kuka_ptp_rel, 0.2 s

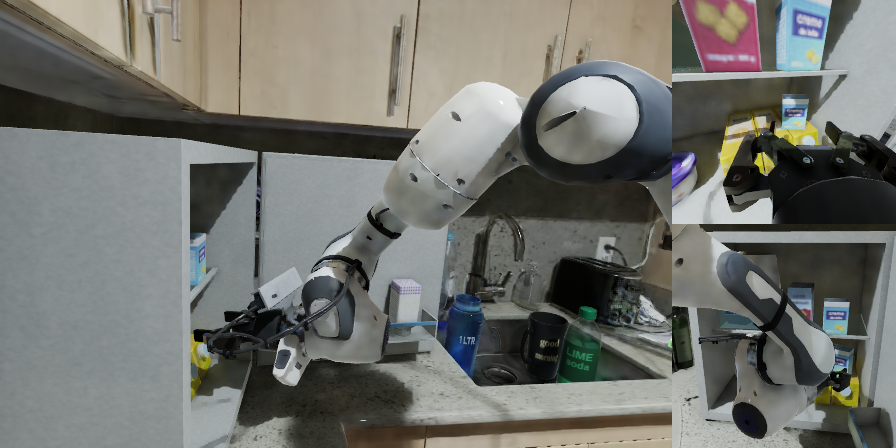R joints 12 29 -6 -113 158 133 15, 766 133 163, 92 37 -14, 38 -93 0, 87. Camera 164 495 489, 63 -76 -17, -76 -65 6

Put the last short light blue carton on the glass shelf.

PTP_REL {A1 0.04, A2 2.63, A3 0.60, A4 4.32, A5 0.71, A6 1.84, A7 -0.07}
GRIP(87.4)
